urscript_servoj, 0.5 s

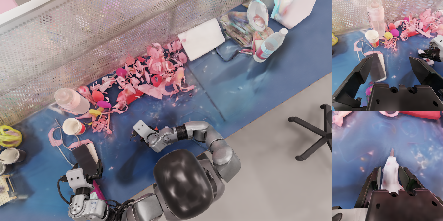R joints -59 -10 62 3 93 30 -70, 262 55 20, 54 16 -82, 29 -96 1, 37. L joints -6 48 55 -42 2 86 -81, 225 292 189, 78 -26 -57, -30 -95 2, 82. Camera 116 16 952, 20 -10 -98, -47 -88 0
servoj([-1.0286, -0.1776, 1.0774, 0.0607, 1.6151, 0.5264, -1.2229]) # right
rq_move(139) # right
servoj([-0.1028, 0.8459, 0.9577, -0.7259, 0.0289, 1.5002, -1.4188]) # left
rq_move(0) # left

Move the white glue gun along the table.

servoj([-1.0486, -0.2851, 1.0294, -0.1918, 1.6061, 0.5365, -1.3148]) # right
rq_move(255) # right
servoj([-0.0826, 0.7972, 1.0137, -0.5987, -0.0599, 1.1648, -1.5767]) # left
